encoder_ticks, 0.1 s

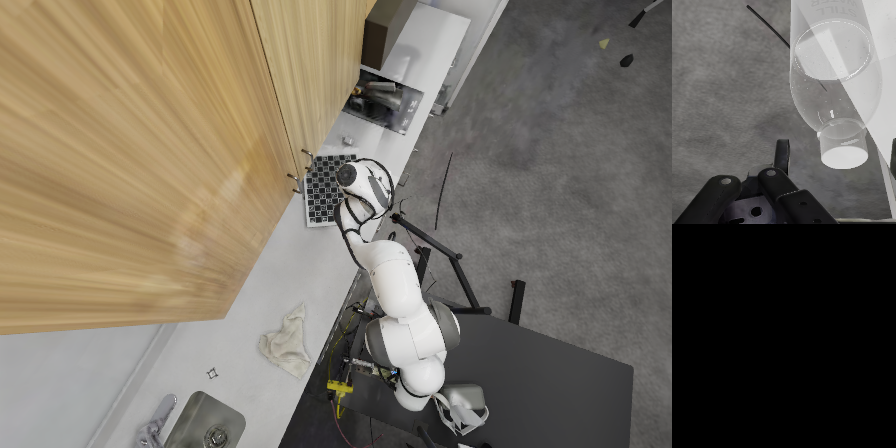R joints -8 16 -49 -105 -23 126 81, 315 -584 303, -31 -45 -84, 84 -55 -2, 62. Camera 317 -65 1337, 10 -28 -96, -94 -35 0
1961,2232,1490,851,1785,3477,2968,62

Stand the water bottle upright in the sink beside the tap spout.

1947,2245,1493,840,1789,3518,2955,62
